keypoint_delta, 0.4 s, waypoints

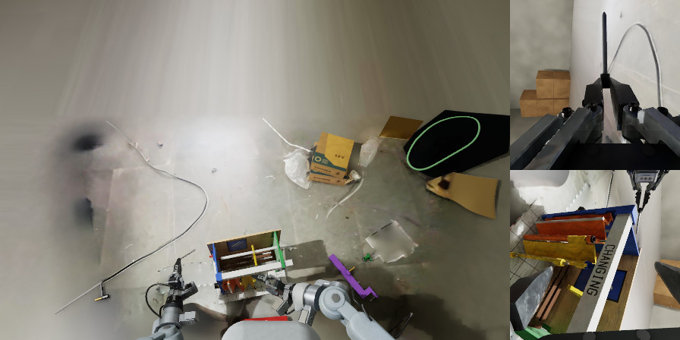R -8 1294 278, -79 52 33, -45 -85 26, 101. L -310 1335 367, -5 25 97, 16 96 -24, 9. Camera 1564, -1 87 50, 100 2 0

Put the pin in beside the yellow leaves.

R500500500502504499498496501 L524463475544473505561489496
